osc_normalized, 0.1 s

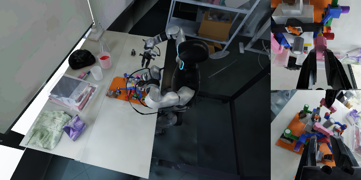R 247 -111 184, 12 89 -45, 85 15 51, 21. L 261 31 167, 48 -2 -88, 7 100 1, 9. Camera 200 532 902, 9 -53 -85, -99 -16 0

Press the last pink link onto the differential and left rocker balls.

[0.000, 0.000, 0.000, 0.000, 0.000, 0.000, 0.47, 0.004, -0.001, -0.004, -0.002, -0.012, -0.004, 1.00]
